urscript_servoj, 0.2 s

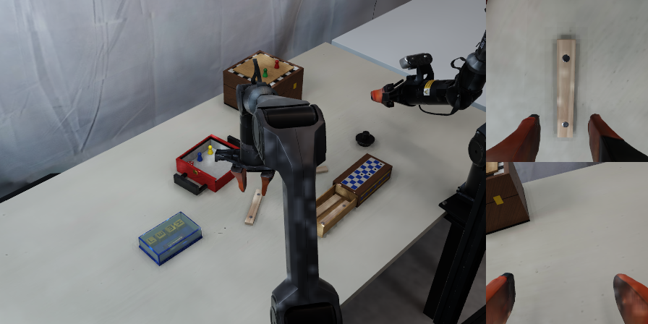R joints -30 94 -15 -31 -49 23, 322 -388 106, 89 -8 -45, -19 -96 -20, 71. L joints -26 121 -88 -2 63 26, 335 69 67, 0 0 -100, -85 -52 0, 35. Camera -301 715 870, 56 -54 -63, -70 -72 0
servoj([-0.5257, 1.6423, -0.2552, -0.5344, -0.8520, 0.3980]) # right
rq_move(74) # right
servoj([-0.4520, 2.1114, -1.5296, -0.0363, 1.0985, 0.4521]) # left
rq_move(166) # left

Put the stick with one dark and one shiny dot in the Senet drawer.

rq_move(73) # right
servoj([-0.4587, 2.1374, -1.4872, -0.0376, 1.0281, 0.4482]) # left
rq_move(164) # left
